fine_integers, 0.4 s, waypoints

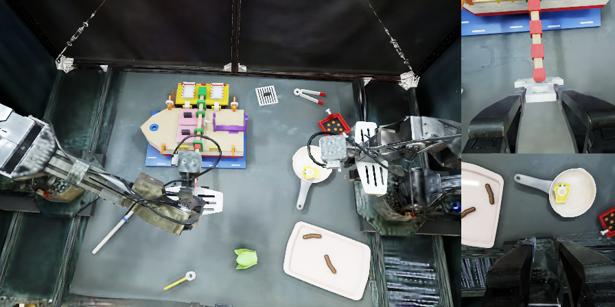R 13 -276 233, 0 16 -99, 100 1 1, 19. L -38 85 142, 45 2 -89, 2 -100 -1, 31. Camera -208 -18 899, 35 2 -94, 6 -100 0
1292,-27591,23343,-21297,-21537,-1757,1944,-3804,8497,14217,-30363,-272,-7269,3091

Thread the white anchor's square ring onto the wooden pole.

1285,-27573,23358,-21261,-21687,-1692,2074,-2964,8490,14112,-29924,-327,-8469,1868
